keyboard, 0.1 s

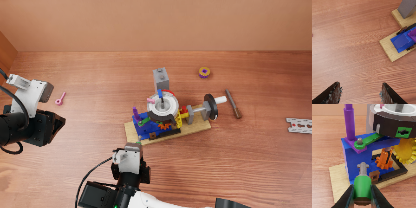R -93 609 191, 12 36 92, 99 -2 -13, 16. L -277 445 218, 17 82 55, 96 0 -29, 42. Camera 754, -5 87 49, 100 6 0

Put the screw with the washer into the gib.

R> d3 x16
